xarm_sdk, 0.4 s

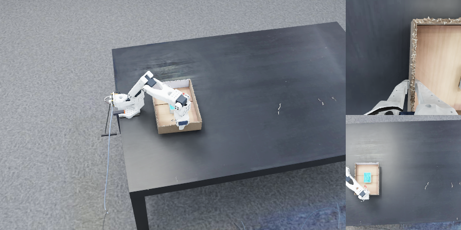R 168 -176 45, -1 4 -100, 0 100 4, 4. Camera 8 -932 1066, 11 63 -77, 99 -17 0
arm.set_servo_cartesian([168.5, -175.9, 44.8, 177.7, -0.5, 179.9])
arm.set_gripper_position(30)

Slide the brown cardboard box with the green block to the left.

arm.set_servo_cartesian([168.7, -176.7, 48.3, 178.1, -0.2, 179.8])
arm.set_gripper_position(0)
